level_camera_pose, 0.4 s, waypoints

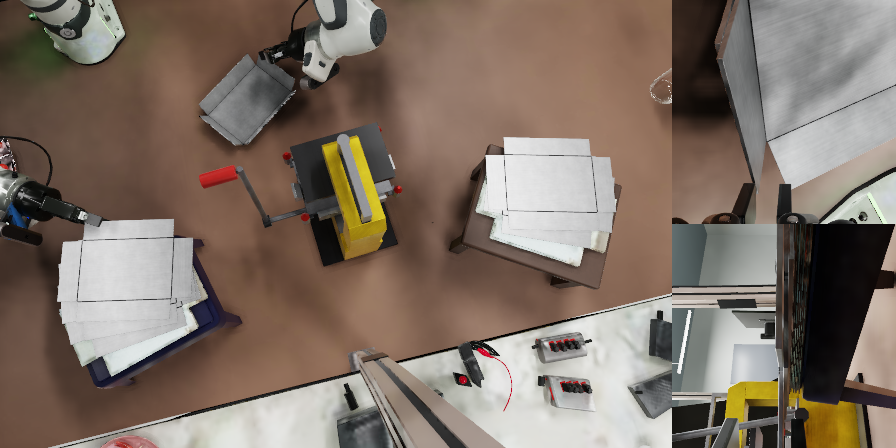R -492 897 195, 95 0 -32, 0 100 0, 31. L -179 1017 663, -77 60 22, -56 -45 -70, 16. Camera 1078, 0 98 21, 100 0 0
R377724299595500468500600500031 L455754416423560522444455430016

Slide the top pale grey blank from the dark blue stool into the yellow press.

R377727298595500469500600500031 L471739412421559518447449432056
